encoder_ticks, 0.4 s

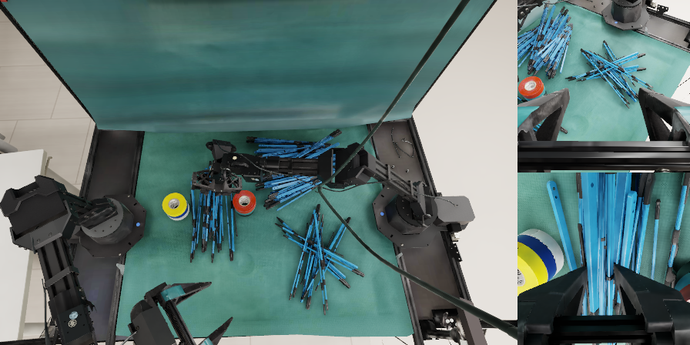R joints -10 50 -41 5 60 78, 86 158 61, -2 34 -94, 0 -94 -34, 20. L joints -60 12 -16 64 94 -88, -258 96 365, 49 -76 -43, -84 -55 1, 70. Camera -287 19 980, 43 -2 -90, -4 -100 0
1935,2615,1587,2108,2735,2941,20,1363,2182,1865,2781,3115,1047,70

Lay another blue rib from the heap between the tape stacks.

1931,2628,1594,2109,2716,2939,0,1363,2182,1865,2781,3115,1047,70
